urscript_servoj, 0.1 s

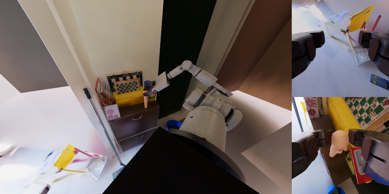R joints 105 -15 98 94 -87 69 -43, 525 -577 212, 68 30 -67, 58 -78 25, 48. L joints -80 -89 106 -99 19 44 -27, 667 429 -233, 74 0 -67, 2 -100 2, 102. Torso joints 217. Base. Head -50 36. Camera 33 -46 670, 54 -61 -58, -75 -66 -1
servoj([1.8286, -0.2671, 1.7169, 1.6407, -1.5214, 1.2023, -0.7438]) # right
rq_move(134) # right
servoj([-1.3903, -1.5572, 1.8536, -1.7345, 0.3301, 0.7665, -0.4665]) # left
rq_move(0) # left
set_torso([0.217])
set_base([0.000, 0.000, 0.0000])
set_head([-0.8711, 0.6282])

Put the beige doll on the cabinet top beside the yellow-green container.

servoj([1.8227, -0.2723, 1.7275, 1.6407, -1.5237, 1.2079, -0.7461]) # right
rq_move(121) # right
set_base([0.000, 0.000, -0.0002])
